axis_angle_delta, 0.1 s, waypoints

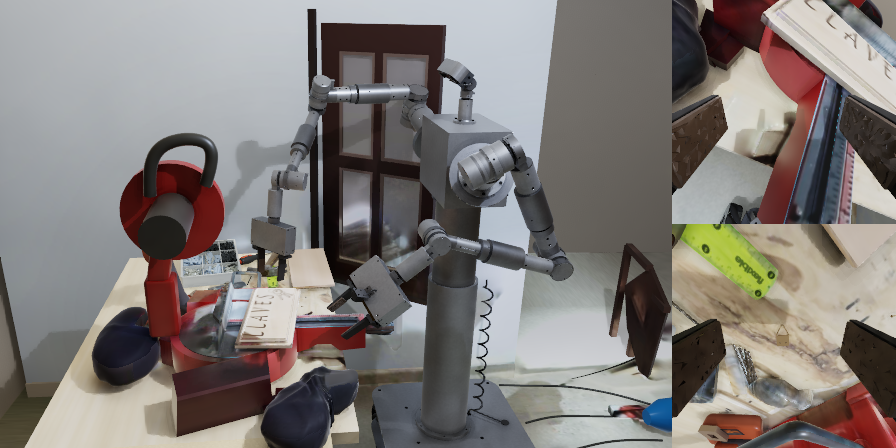R 533 -8 63, 9 8 -99, -69 72 -1, 78. L 366 436 132, 78 -1 -63, 31 -87 39, 78. Camera 512 1712 847, -10 -93 -34, -99 10 0

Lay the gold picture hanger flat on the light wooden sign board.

right position: 0.3 0.3 -0.4; rotation: 0.77 0.35 -0.52 0.2; gripper: 3.8
left position: -0.1 0.2 0.0
